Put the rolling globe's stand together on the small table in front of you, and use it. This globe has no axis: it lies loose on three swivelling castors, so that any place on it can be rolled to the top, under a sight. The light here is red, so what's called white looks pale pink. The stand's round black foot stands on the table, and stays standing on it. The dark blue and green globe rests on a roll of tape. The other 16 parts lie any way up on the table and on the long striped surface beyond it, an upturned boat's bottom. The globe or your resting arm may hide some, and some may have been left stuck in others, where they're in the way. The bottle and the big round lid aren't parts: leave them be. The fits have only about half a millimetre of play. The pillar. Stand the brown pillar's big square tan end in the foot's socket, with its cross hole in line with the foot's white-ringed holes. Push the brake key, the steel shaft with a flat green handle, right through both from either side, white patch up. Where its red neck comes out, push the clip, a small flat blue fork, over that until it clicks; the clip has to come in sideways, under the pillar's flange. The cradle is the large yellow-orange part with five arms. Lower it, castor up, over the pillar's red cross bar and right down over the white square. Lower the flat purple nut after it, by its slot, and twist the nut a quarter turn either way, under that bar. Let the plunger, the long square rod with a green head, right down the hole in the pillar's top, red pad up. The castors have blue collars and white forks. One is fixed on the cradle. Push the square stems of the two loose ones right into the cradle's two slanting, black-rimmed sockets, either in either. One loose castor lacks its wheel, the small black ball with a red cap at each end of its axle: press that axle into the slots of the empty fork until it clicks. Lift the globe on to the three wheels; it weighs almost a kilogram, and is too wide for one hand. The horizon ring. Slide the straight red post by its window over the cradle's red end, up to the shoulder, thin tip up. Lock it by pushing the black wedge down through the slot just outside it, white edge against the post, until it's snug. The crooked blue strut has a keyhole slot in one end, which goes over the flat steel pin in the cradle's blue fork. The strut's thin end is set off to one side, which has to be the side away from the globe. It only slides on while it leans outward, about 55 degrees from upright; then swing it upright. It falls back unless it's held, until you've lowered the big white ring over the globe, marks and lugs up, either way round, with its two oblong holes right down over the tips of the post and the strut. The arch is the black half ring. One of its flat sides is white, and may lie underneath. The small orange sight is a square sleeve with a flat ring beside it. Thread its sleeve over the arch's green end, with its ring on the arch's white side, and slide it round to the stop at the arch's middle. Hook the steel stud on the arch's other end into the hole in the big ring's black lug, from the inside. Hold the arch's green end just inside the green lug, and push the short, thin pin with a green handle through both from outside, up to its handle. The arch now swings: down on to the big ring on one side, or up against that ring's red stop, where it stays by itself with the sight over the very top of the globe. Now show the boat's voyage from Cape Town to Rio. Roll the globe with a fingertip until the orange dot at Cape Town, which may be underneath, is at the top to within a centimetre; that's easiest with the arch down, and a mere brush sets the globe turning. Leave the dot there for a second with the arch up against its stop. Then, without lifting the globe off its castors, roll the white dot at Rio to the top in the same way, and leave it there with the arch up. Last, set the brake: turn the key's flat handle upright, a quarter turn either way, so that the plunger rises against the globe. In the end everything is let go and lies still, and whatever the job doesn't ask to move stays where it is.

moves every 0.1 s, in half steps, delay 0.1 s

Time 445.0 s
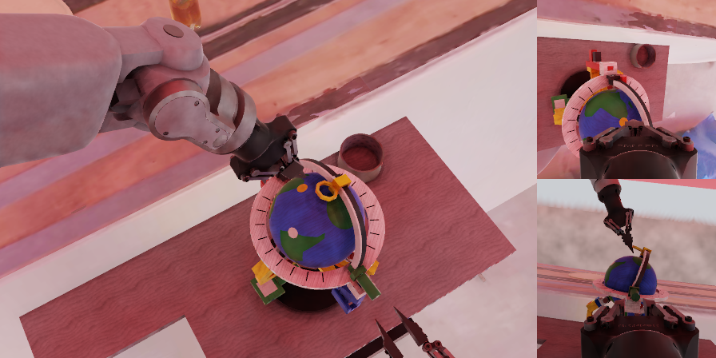C564 R539688296447500585584486552027e644631203 L513670338549586513573451547000e418553280

L482510490506508511500
L483510493504506509500
L485508493505506507500
L491510492505506507500
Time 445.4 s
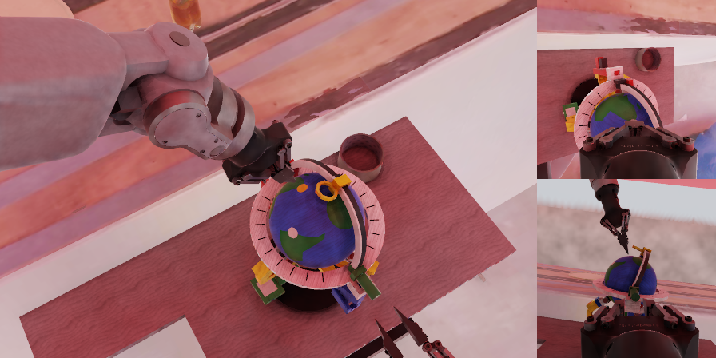C564 R539688296447500585584486552027e644631203 L509671337544589514579454541000e419551279

L496514491503504507500
L497516493503502505500
L499510496
L501506494
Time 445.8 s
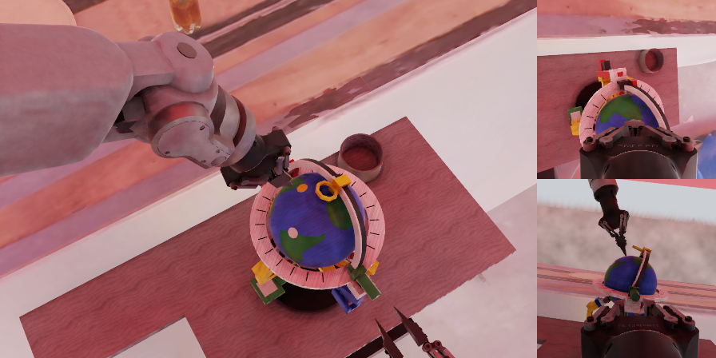C564 R539688296447500585584486552027e644631203 L508673336542590515581456538000e420550278

L500504498
L500504498
L500504498
hold
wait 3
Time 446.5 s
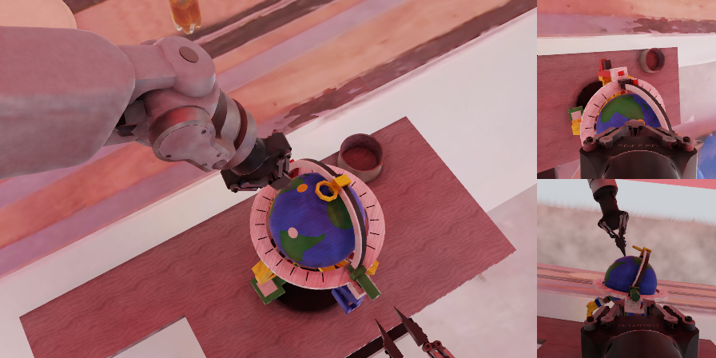C564 R539688296447500585584486552027e644631203 L508674335541590515581456538000e421550279

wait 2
L502504498498502502500
L507512495
L506508499
L504502503
hold
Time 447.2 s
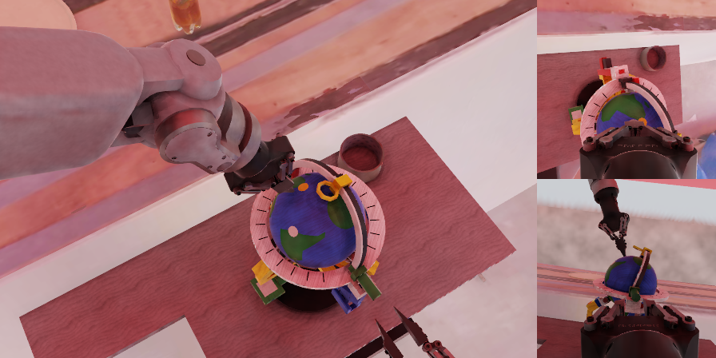C564 R539688296447500585584486552027e644631203 L509675335541590515582457538000e422550280

hold
L503500496
L505496493
L511492488
L513492484
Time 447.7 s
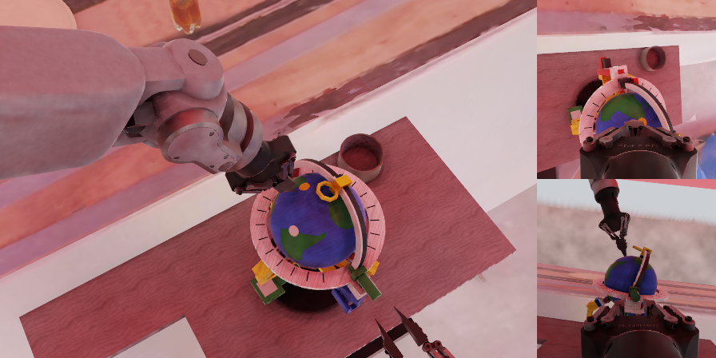C564 R539688296447500585584486552027e644631203 L510675335541590515582457538000e422550280

L513492484
L513494484
L511496484
L511498484
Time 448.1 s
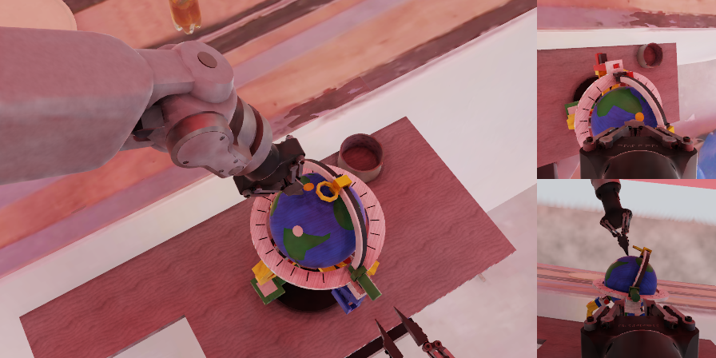C564 R539688296447500585584486552027e644631203 L512673333541590515582457538000e423549279

L509498483
L507500485
L505500487
L504500489
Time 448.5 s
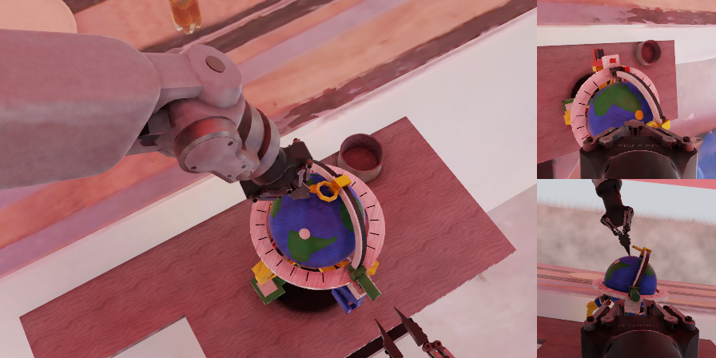C564 R539688296447500585584486552027e644631203 L515672331541590515582456538000e424548278

L504502491
L499502494
L499504496
L499504496
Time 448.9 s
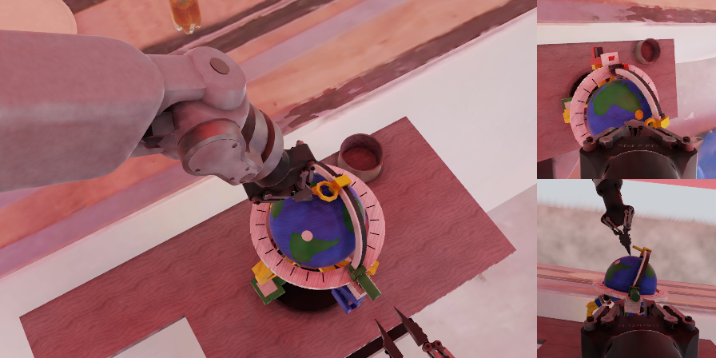C564 R539688296447500585584486552027e644631203 L515672331541590515582457538000e425548278

L500500500
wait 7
L501500496
L503500494
L504500491
L502502488
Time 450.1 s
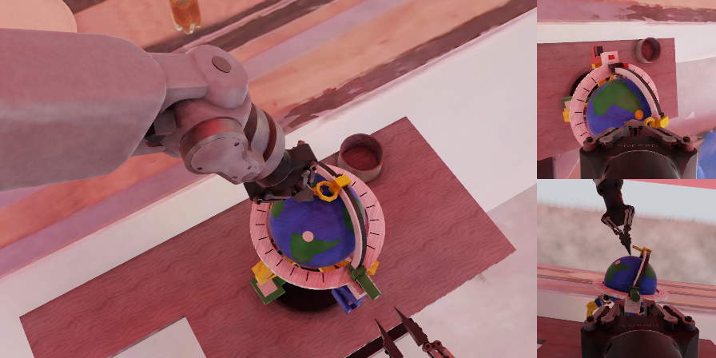C564 R539688296447500585584486552027e644631203 L516672330541590514582457538000e425548278

L503502486
L503502486
L503504486
L502504490
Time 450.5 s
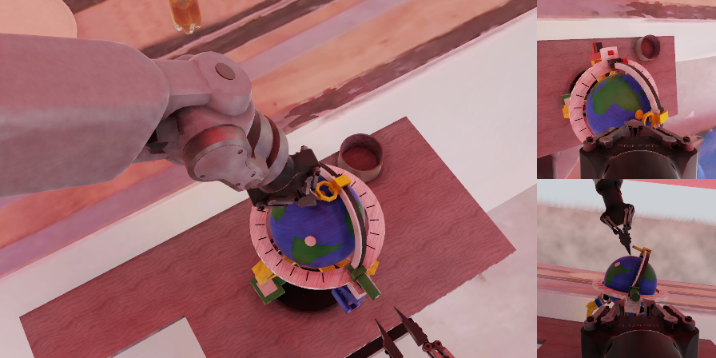C564 R539688296447500585584486552027e644631203 L517672328541590514582457538000e425547277

L500502492
L497502495
L496502497
hold
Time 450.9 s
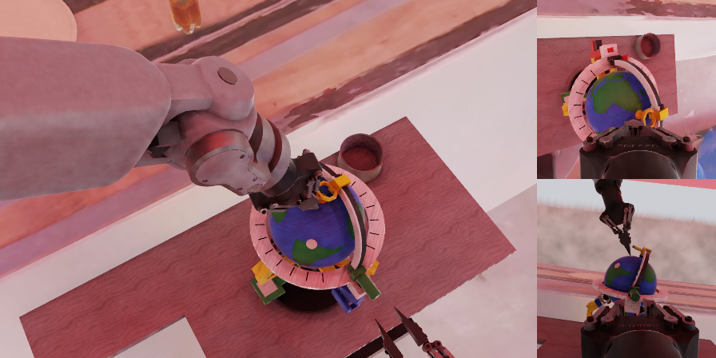C564 R539688296447500585584486552027e644631203 L517672327541590514582457538000e425547277

L500500500
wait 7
L498494500
L498488498
L498478498
L501474496
L503482496
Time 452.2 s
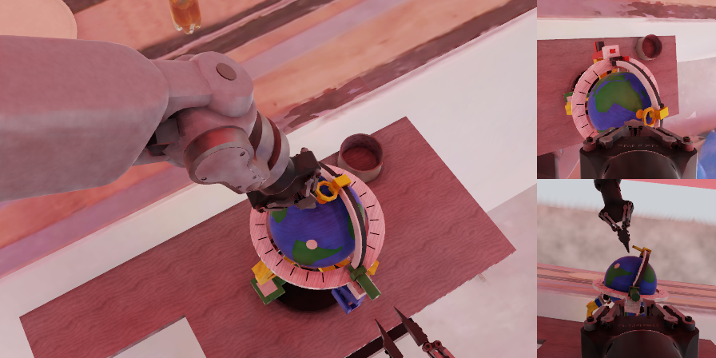C564 R539688296447500585584486552027e644631203 L516670327540591514582458538000e425546276

L505490497
L505496497
L505496497
L505496497
L505496497
L505496497
L504496499
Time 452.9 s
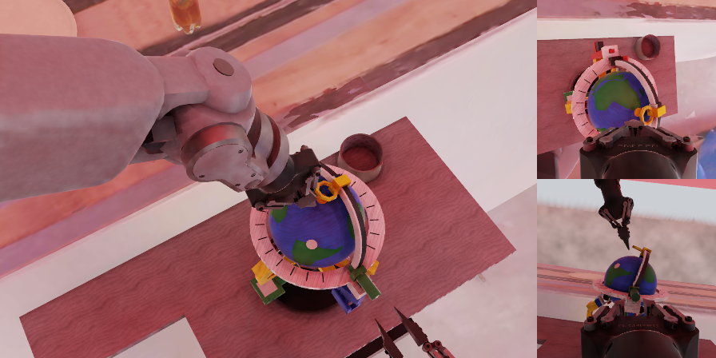C564 R539688296447500585584486552027e644631203 L516668327540591514582458538000e424546274

hold
hold
hold
hold
hold
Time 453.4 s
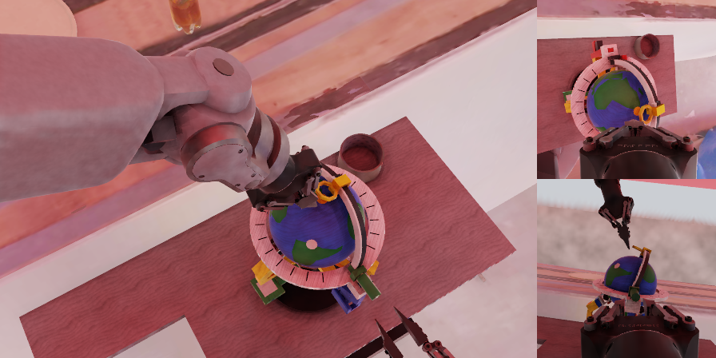C564 R539688296447500585584486552027e644631203 L516668326540590514582457538000e424546274

hold
hold
hold
hold
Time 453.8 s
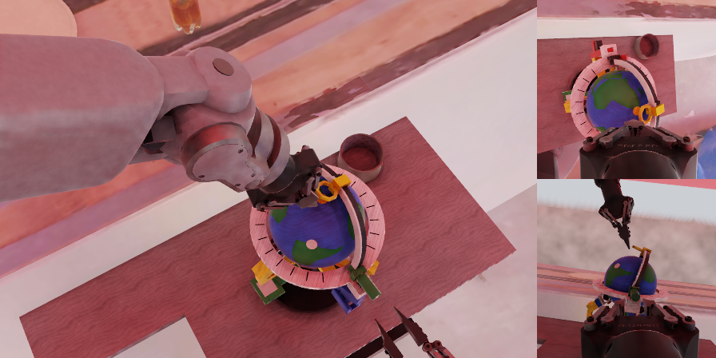C564 R539688296447500585584486552027e644631203 L517668326540590514582457538000e424546274

hold
hold
hold
hold
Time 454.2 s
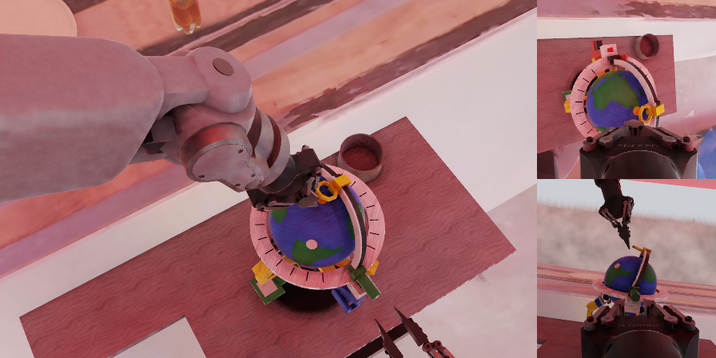C564 R539688296447500585584486552027e644631203 L517668326541590514582457538000e424546274

hold
hold
L487510485496486499500
L477518473494474501500
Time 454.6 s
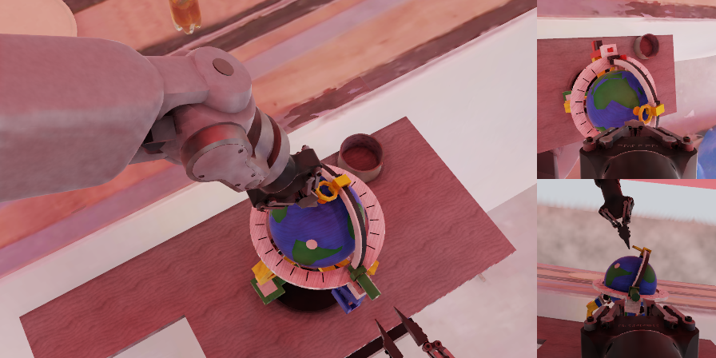C564 R539688296447500585584486552027e644631203 L516668326541590515581457540000e424546274

L474524468493478503500
L479522473495484503500
L481520480496484501500
L483518480496484501500
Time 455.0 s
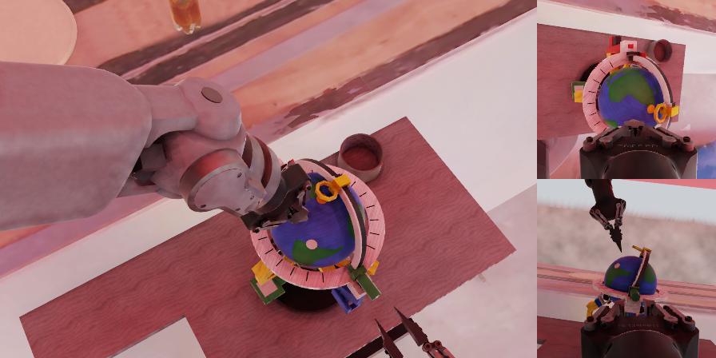C564 R539688296447500585584486552027e644631203 L513671322538591517574459553000e423545272

L485514483496486501500
L487512485496490501500
L488510489498494502500
L491514494498494502500
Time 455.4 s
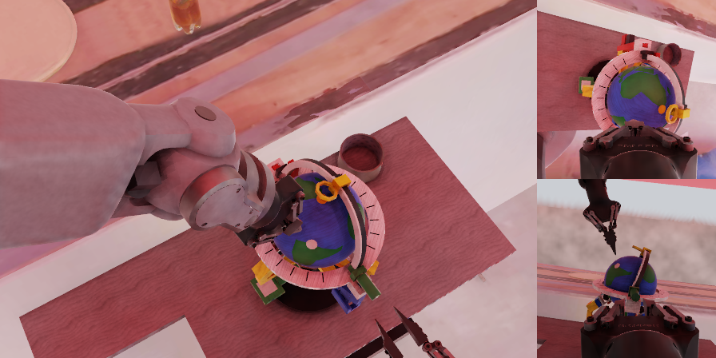C564 R539688296447500585584486552027e644631203 L511673319537591518569460560000e422545271

L494516497498492502500
L494520497497492504500
L495514495
L497508495
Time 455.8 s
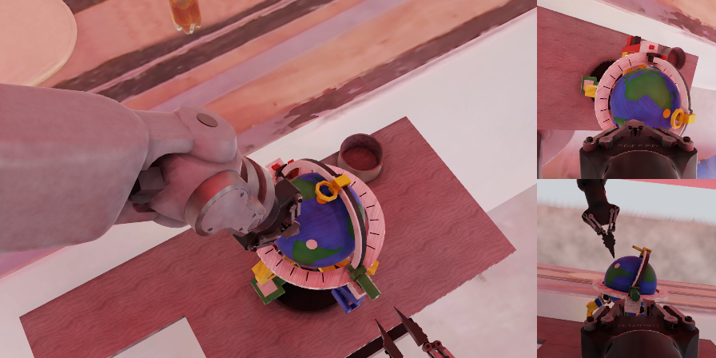C564 R539688296447500585584486552027e644631203 L510675319535592519567461564000e423545272

L496506497
L496506497
L496504497
L496504497
L496504497
L496504497
L496504497
L496504497
L498504498
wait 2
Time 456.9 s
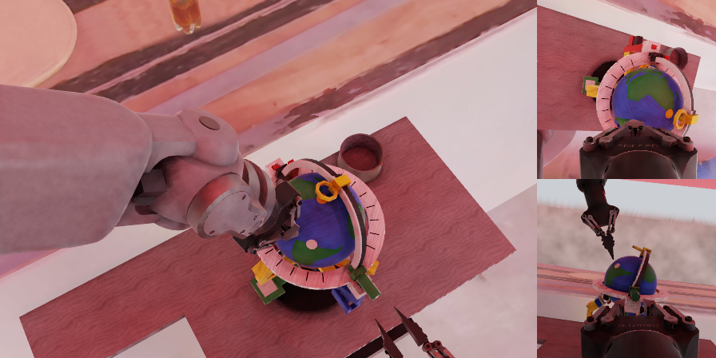C564 R539688296447500585584486552027e644631203 L510676319535592519567462564000e424545272

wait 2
L504504503
L507510507
L506510509
L506506509
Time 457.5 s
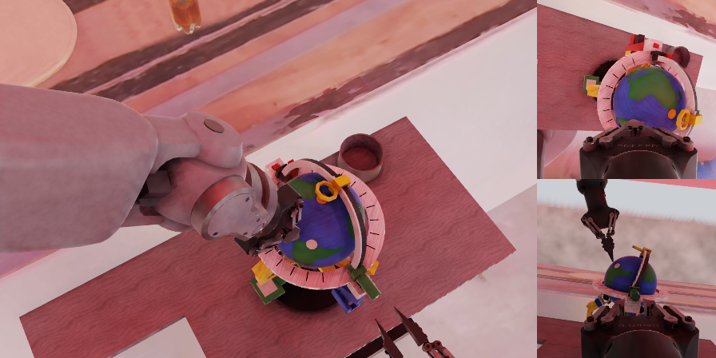C564 R539688296447500585584486552027e644631203 L510677319534592518567462564000e425545273

L504502509
L502498511
L501492515
L502488519
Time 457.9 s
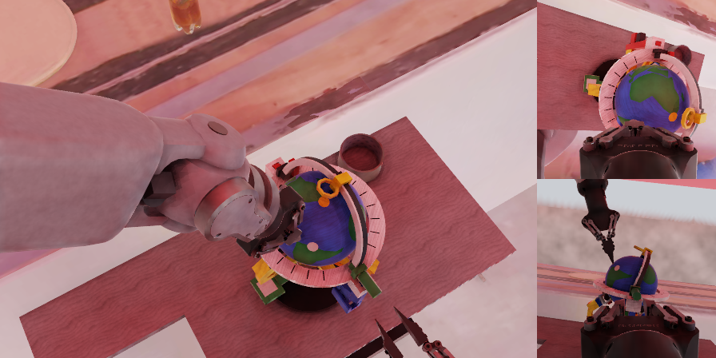C564 R539688296447500585584486552027e644631203 L511679318534592518567463564000e425545274

L504484523
L505482527
L506482532
L508480534
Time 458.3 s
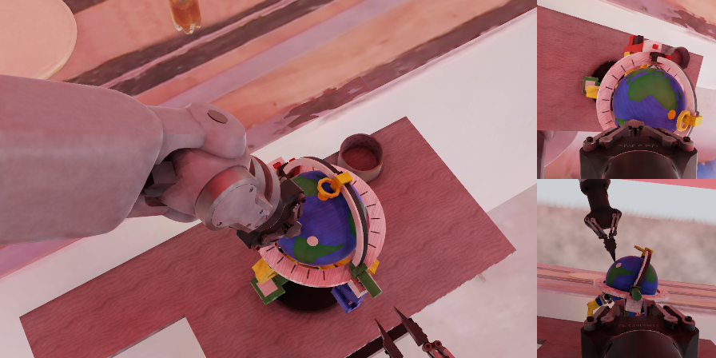C564 R539688296447500585584486552027e644631203 L511677320534592517568463564000e425545274

L509480538
L508478540
L507480538
L504486531
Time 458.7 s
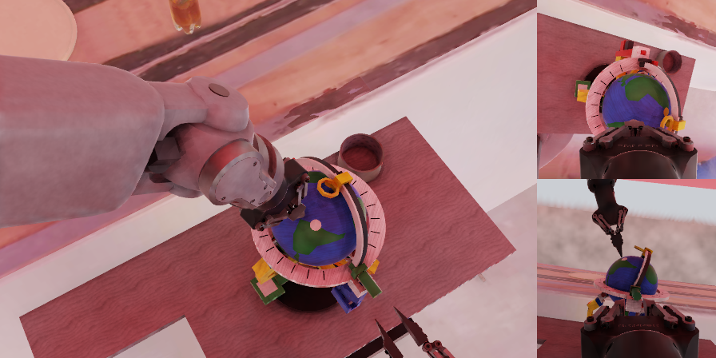C564 R539688296447500585584486552027e644631203 L512674325535592518567462564000e426545274

L507494528
L509498526
L510500520
L507500518
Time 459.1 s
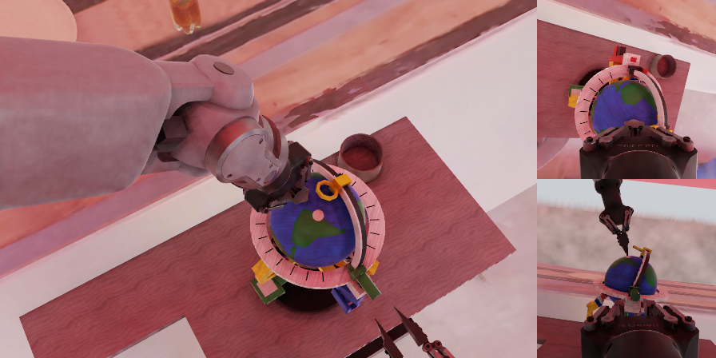C564 R539688296447500585584486552027e644631203 L513672331535592519567462564000e427546276

L506500513
L502500511
L502500509
L504502509
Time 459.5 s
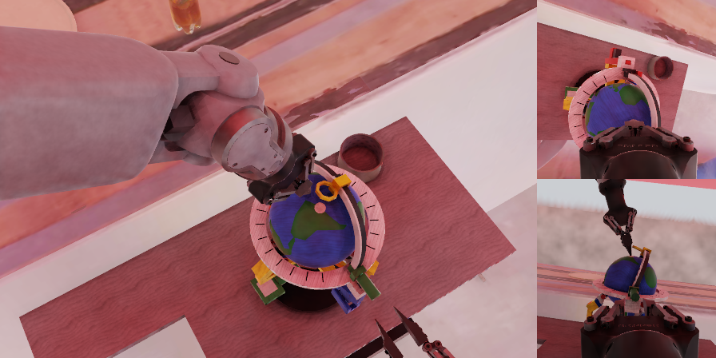C564 R539688296447500585584486552027e644631203 L514672333535592519567462564000e428546278

L503502507
hold
hold
hold
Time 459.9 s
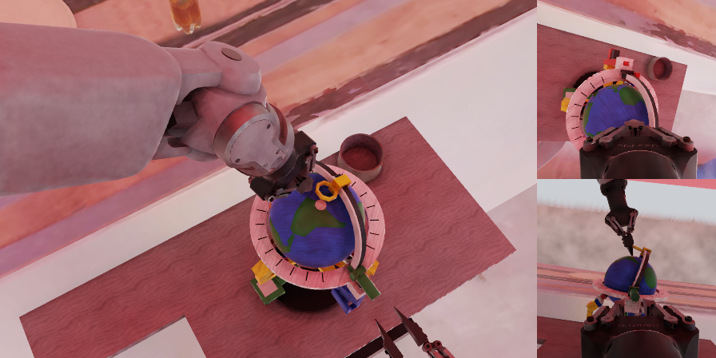C564 R539688296447500585584486552027e644631203 L515673334535592519567462564000e429547278

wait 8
L501500504
L501502506
L500502508
L500502508
L501500506
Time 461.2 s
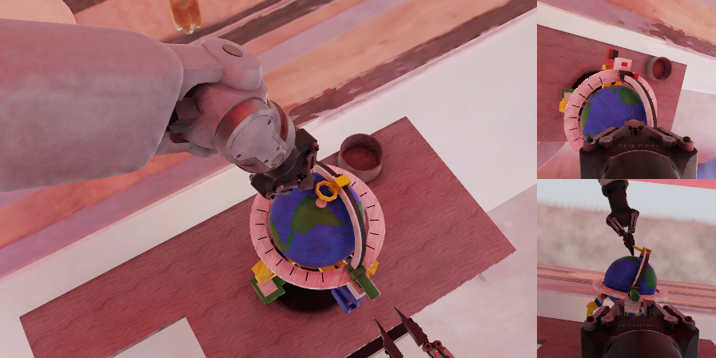C564 R539688296447500585584486552027e644631203 L515673335535592519567462564000e429547279

hold
hold
L500500502
L500500500
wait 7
L500494502
L497488504
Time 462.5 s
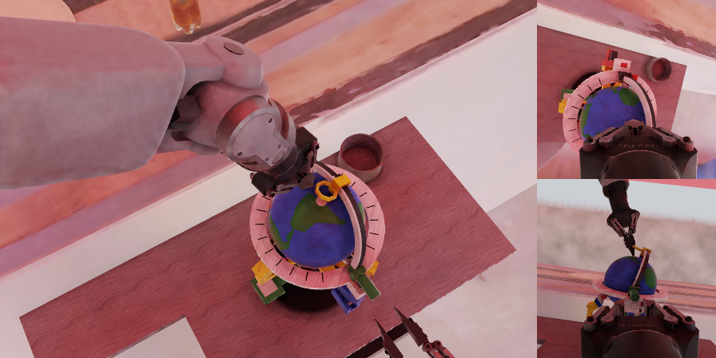C564 R539688296447500585584486552027e644631203 L515673336534592519567462564000e430547279

L497480507
L498474512
L502480513
L502488511
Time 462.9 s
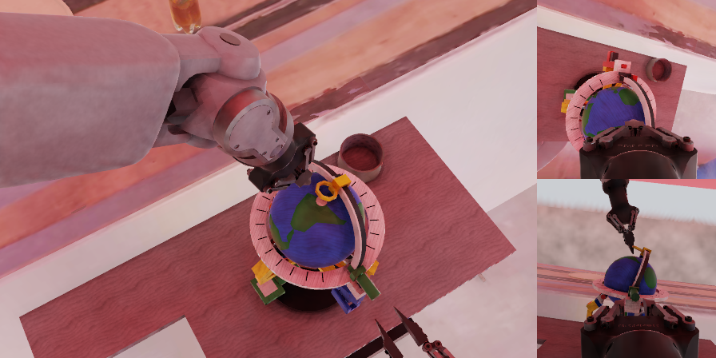C564 R539688296447500585584486552027e644631203 L514671336534592518567463564000e429546278

L501494506
L503494507
L503494507
L501494506
L501494504
L501494504
L501496504
L501496504
L501496504
L501496504
L501496504
L501496504
L501496504
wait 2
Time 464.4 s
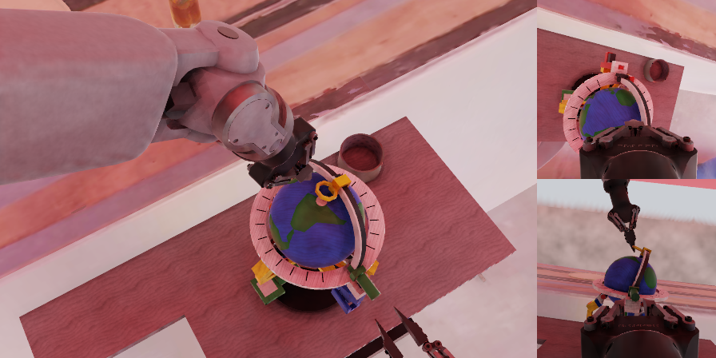C564 R539688296447500585584486552027e644631203 L514669337535592519567462564000e428546277

hold
hold
R476512506497500495473 L501474496
R453524509494498489473 L502446492500502498500
R426534516489496486482 L507416487503506494500
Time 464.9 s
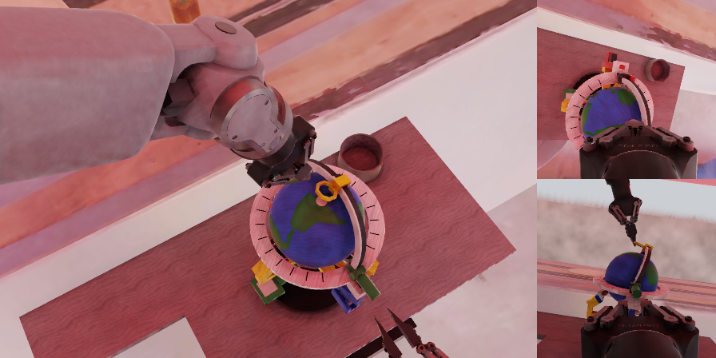C564 R537690296447504585584484553010e644634205 L514666336534592518567462564000e427546275

R416546524485498483500 L504404478503508494500
R409554529475496483500 L507410463505512493500
R412564534467494481500e468588559 L510424451508516491500
R421566540461494482500e461586562 L508456428508520489500
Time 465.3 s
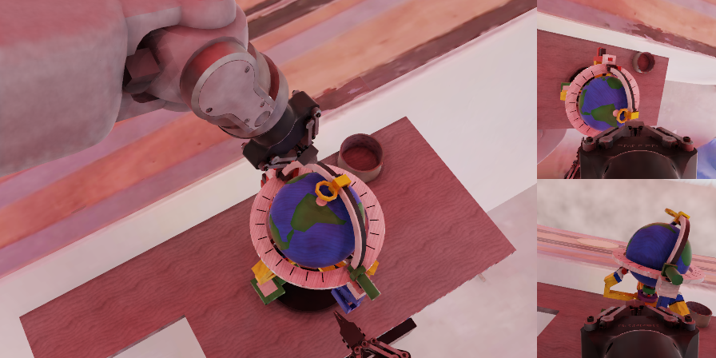C564 R522703301448526581580482557000e640648216 L515648331540590519569457558000e419543265

R433574542454498485500 L508478416509522487500
R447566543456498487500 L507508403507526487500
R459558545459498490500 L509524400507528485500
R474544540469500492500 L504546415504522489500
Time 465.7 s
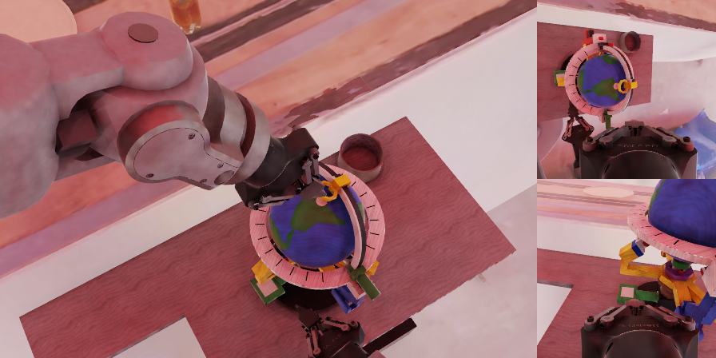C564 R510720307451558565577494563000e632662229 L517643316552584518572446543000e408545257

R481532533479500494500 L503560431503516493500
R492516519491500496500 L501560455501510496500
R498502512 L498554469
Re504484521 L499530485
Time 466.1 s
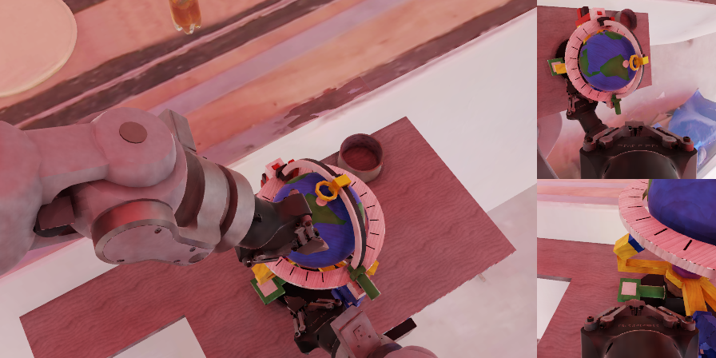C564 R507726312453568557577500564000e627667238 L518652306558580514573441534000e402549257

Re504484521 L500514492
L500506498
L498504498
L498504498
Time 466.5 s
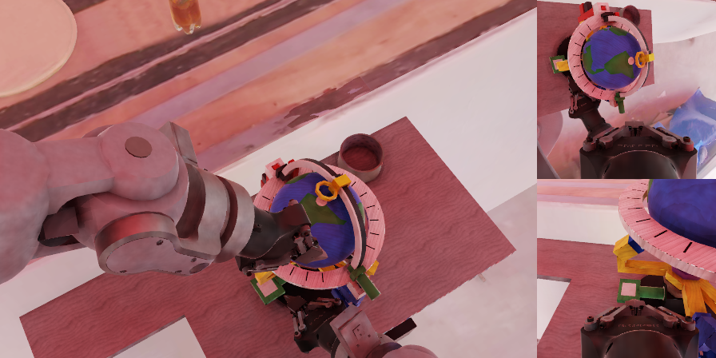C564 R506725312453568557577499564000e627665240 L518655304558580514573441535000e402550259

L498504498
L498504498
L498504498
L498504498
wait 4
R497504504
R497508507
R497508507
R495506507e499486526
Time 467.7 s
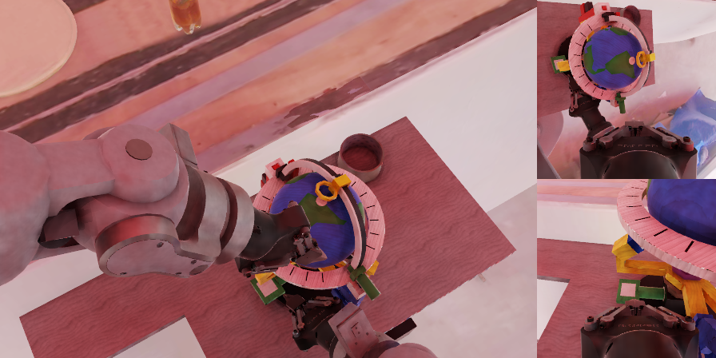C564 R506726313453568557577499564000e627665242 L518656304558581514573442534000e402549258

R493506507e498482530
R496508509
R497510507
R495508507
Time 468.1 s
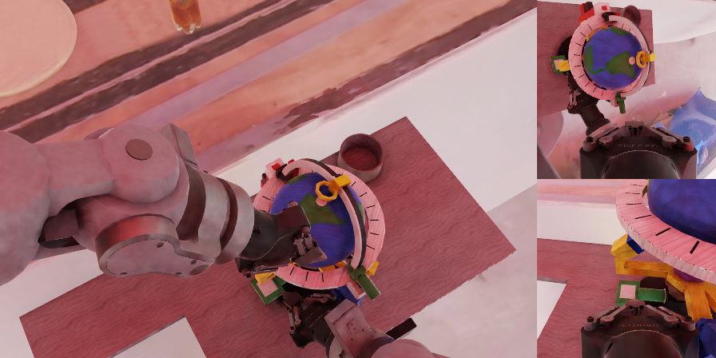C564 R505727314453568557577499564000e626663245 L518656304558581514573442534000e402549259

R495506507e496490522
R495508505e497486524
R497510507
R497510506
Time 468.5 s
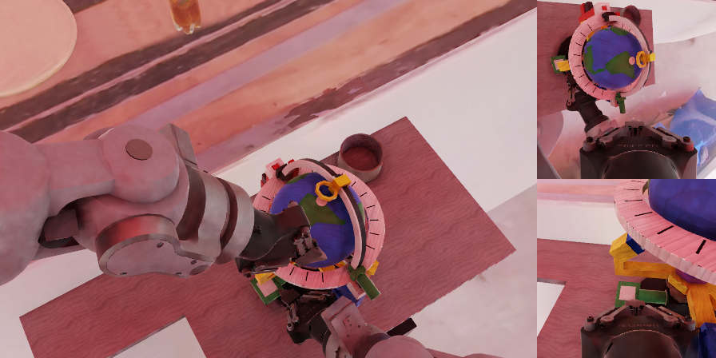C564 R504729316453568557577499564000e625662249 L518656304558581514573442534000e402549259

R498510502
R500510500
R498512498e500492510
R499514496e500492512
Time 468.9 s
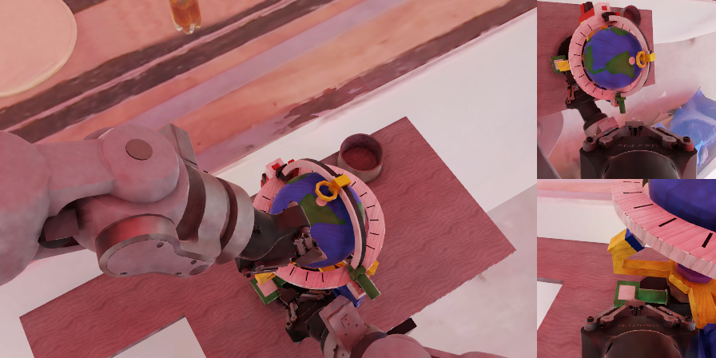C564 R504731316453568557577499564000e625662249 L518656304558581514573442534000e402549259

R500514498
R502514498
R500512500
R498514500
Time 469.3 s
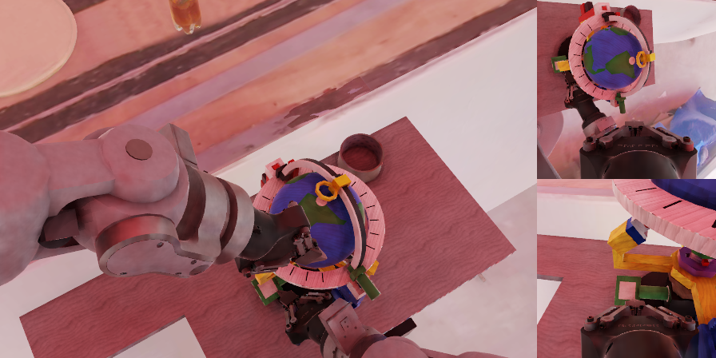C564 R504733316453567557577499564000e624661251 L518656304558581514573442534000e402549259

R498516500
R500500500
R500500500
hold
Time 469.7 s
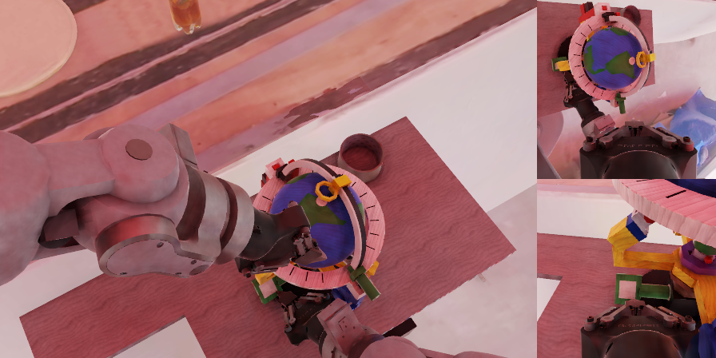C564 R503734316453568557577499564000e624662251 L518656304558581514573442534000e402549259

hold
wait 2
R500504502
R500508502502500500500
R500510502
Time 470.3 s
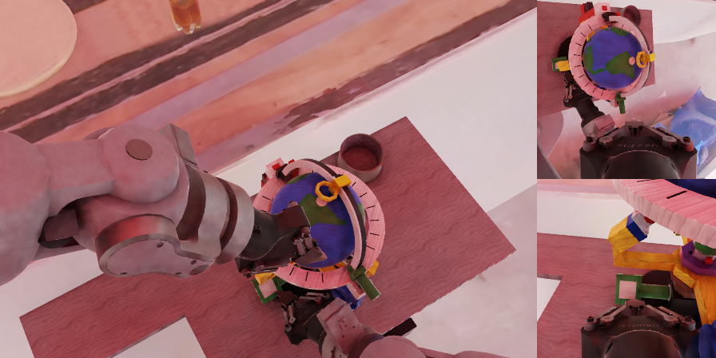C564 R503735316453568557577499564000e624662251 L518656304558581514573442534000e402549259

R499512504
R497512504
R497510504
R495508503
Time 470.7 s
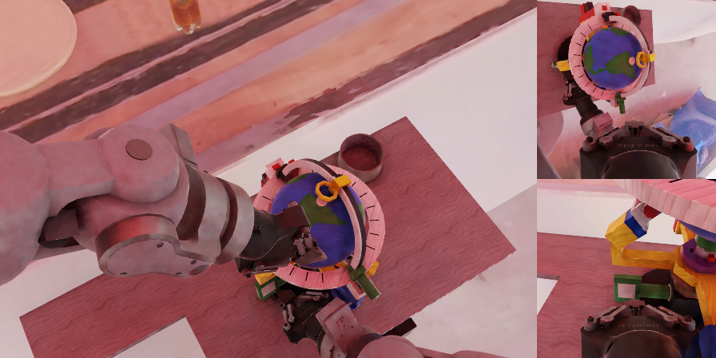C564 R503736318453567558577499564000e623663252 L518656304558581514573442534000e402549259

R495508505
R495506503
R498504500
hold
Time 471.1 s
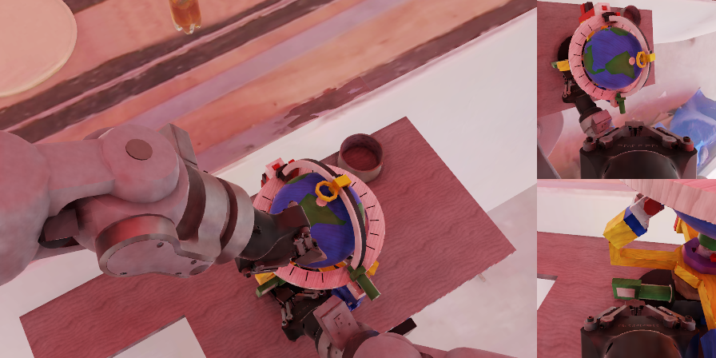C564 R502737319453567558577499564000e622663252 L518656304558581514573442534000e402550258

hold
hold
R509492483 L475488501500502500540
R521484467 L451474501500502500540
R525476464 L440464503500500498540
